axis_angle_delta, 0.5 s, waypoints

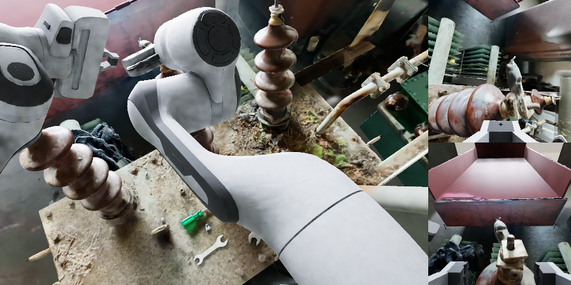R 640 16 547, 65 40 -65, 50 -86 -2, 56. L 640 140 525, 44 -62 -65, 37 -53 76, 0. Camera 211 -71 953, 41 -2 -91, -10 -100 -2

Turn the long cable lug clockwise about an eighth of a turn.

right position: 1.3 -0.3 -1.3; rotation: 0.56 -0.79 0.25 5.3; gripper: 5.6
left position: 3.4 -1.8 -2.5; rotation: -0.21 0.89 -0.40 0.1
